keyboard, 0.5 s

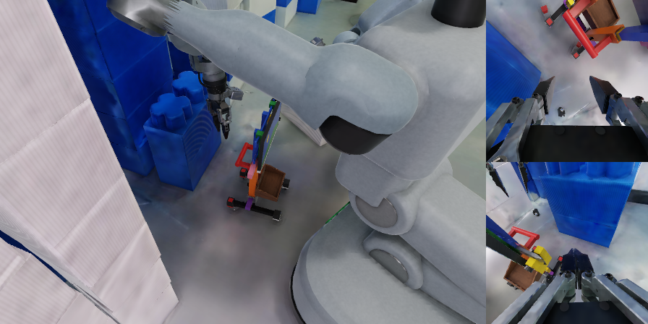R 107 667 887, -79 59 -19, -16 11 98, 2. L -64 665 718, 7 99 -14, 52 -16 -84, 48. Camera 1000, 0 75 67, 100 0 0

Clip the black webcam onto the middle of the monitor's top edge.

R> d1 L> a19 f29 s39 k1 e6 j4
